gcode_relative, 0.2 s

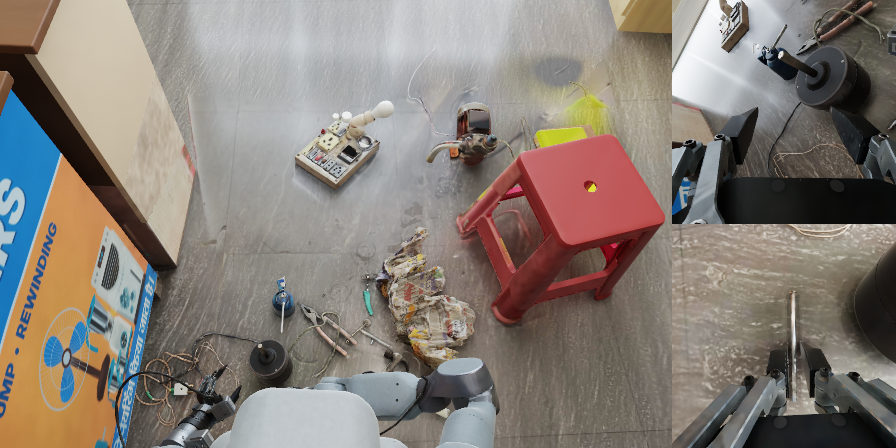R 220 127 11, 2 50 -86, 100 -4 0, 14. L 264 237 194, 78 -31 -54, -62 -51 -60, 69. Camera 20 -23 1560, 46 1 -89, 5 -100 2

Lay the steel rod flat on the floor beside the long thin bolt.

T1 G91 G1 X-0.8 Y-0.4 Z5.1 A0.0 B0.0 C0.0 S14.3
T2 G91 G1 X0.0 Y0.0 Z0.0 A0.0 B0.0 C0.0 S69.7
